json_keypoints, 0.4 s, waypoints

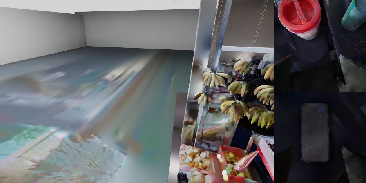R 139 -570 323, 32 -76 -56, -93 -37 -3, 86. L 266 -232 385, 66 -55 -52, -66 -75 -4, 86. Camera -2254 2560 1298, 89 -19 -41, -21 -98 0
{"right": {"points": [100.3, -479.0, 390.4, 187.8, -551.0, 324.2, 89.3, -589.8, 321.0]}, "left": {"points": [187.8, -166.4, 447.4, 231.3, -271.8, 382.7, 301.4, -192.6, 387.5]}}

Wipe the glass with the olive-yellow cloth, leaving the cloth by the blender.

{"right": {"points": [97.5, -483.8, 415.6, 188.5, -561.1, 360.8, 89.3, -600.7, 356.3]}, "left": {"points": [182.9, -115.3, 468.5, 250.6, -205.0, 400.4, 297.5, -108.9, 404.5]}}
